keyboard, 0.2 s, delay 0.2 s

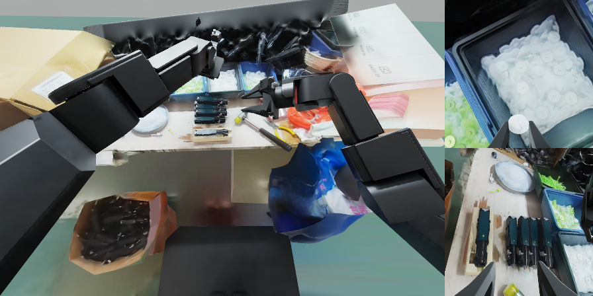R 67 372 366, -87 43 22, 2 -43 90, 36. L -39 422 567, 16 84 52, 92 6 -38, 16. Base. Camera 528, 0 87 50, 100 0 0

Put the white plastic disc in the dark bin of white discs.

L> d17 f3 w4 i1 q2 l1 x3
